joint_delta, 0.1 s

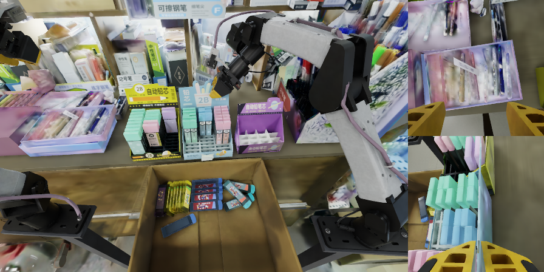R joints 33 139 139 -78 -46 -54, 358 -24 163, -27 68 -68, 96 15 -24, 3. L joints 13 76 98 -84 6 12, 270 448 308, 48 1 -88, 1 -100 -1, 51. Camera -149 -28 492, 69 5 -72, 5 -100 -2

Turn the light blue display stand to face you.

R499482475520510509498 L500500500500500500501
